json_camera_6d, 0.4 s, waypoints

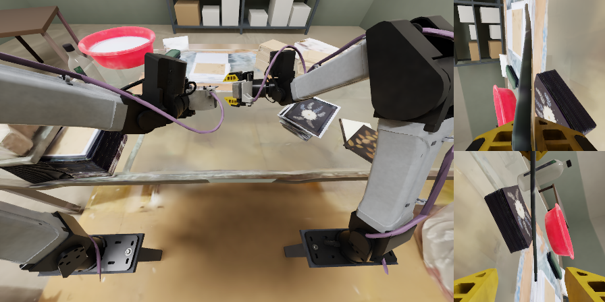R 1 -214 524, -96 -8 27, -7 -86 -51, 50. L -124 -181 475, 4 -52 85, 4 85 52, 4. Camera 461, 1 -58 -81
{"right": {"position": [0.001, -0.214, 0.524], "rotation": [-0.275, 0.505, -0.818, -0.074, -0.860, -0.506], "gripper": 0.050}, "left": {"position": [-0.124, -0.181, 0.475], "rotation": [0.998, -0.012, -0.055, 0.039, 0.854, 0.520], "gripper": 0.004}}

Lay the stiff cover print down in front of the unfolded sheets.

{"right": {"position": [-0.001, -0.219, 0.522], "rotation": [-0.279, 0.513, -0.812, -0.065, -0.854, -0.517], "gripper": 0.050}, "left": {"position": [-0.123, -0.184, 0.475], "rotation": [0.998, -0.022, -0.059, 0.050, 0.849, 0.527], "gripper": 0.000}}
